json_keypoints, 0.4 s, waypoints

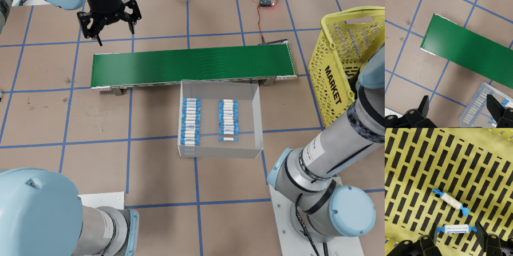R 404 -569 30, 0 1 -100, -91 -42 0, 61. L 477 199 342, -1 5 -100, 43 -90 -5, 89. Camera -38 20 897, 39 -2 -92, -6 -100 -1
{"right": {"points": [404.3, -570.3, 149.6, 440.7, -552.2, 29.6, 367.1, -586.7, 29.6]}, "left": {"points": [478.2, 193.8, 462.3, 499.8, 150.2, 339.8, 453.4, 248.7, 345.1]}}

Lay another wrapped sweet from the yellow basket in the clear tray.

{"right": {"points": [421.2, -563.7, 276.0, 439.8, -554.3, 156.0, 402.4, -571.9, 156.0]}}
